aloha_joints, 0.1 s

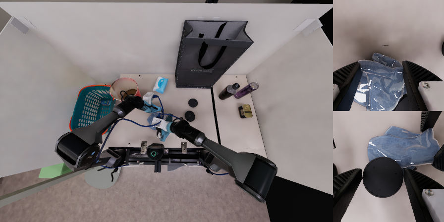R joints 51 88 -49 17 33 -33, 187 13 63, 13 43 -90, 96 -29 0, 73. L joints -29 100 -64 -23 46 -4, 298 49 46, 8 -37 -93, -20 -92 35, 67. Camera 110 -25 690, 28 0 -96, 1 -100 0
[-0.498, 1.753, -1.125, -0.395, 0.804, -0.071, 0.71, 0.888, 1.528, -0.863, 0.295, 0.574, -0.580, 0.78]

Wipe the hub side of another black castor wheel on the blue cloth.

[-0.501, 1.776, -1.114, -0.393, 0.810, -0.069, 0.48, 0.908, 1.533, -0.836, 0.273, 0.579, -0.541, 0.58]
